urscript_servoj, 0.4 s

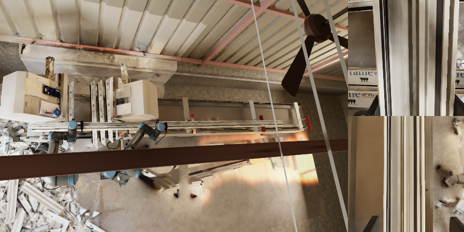R joints -127 -104 -85 -66 91 54, 444 -752 393, 20 -17 -97, -98 0 -20, 87. L joints -94 -88 -116 -58 92 86, 471 93 296, 13 0 -99, -99 -1 -13, 83. Camera -2 -2 2652, 22 -39 -90, -9 -92 38
servoj([-2.2172, -1.8183, -1.4874, -1.1444, 1.5822, 0.9412]) # right
rq_move(3) # right
servoj([-1.6364, -1.5326, -2.0232, -1.0112, 1.6024, 1.4969]) # left
rq_move(14) # left

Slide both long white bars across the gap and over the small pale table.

rq_move(0) # right
servoj([-1.6160, -1.5245, -2.0281, -1.0121, 1.6014, 1.5147]) # left
rq_move(126) # left
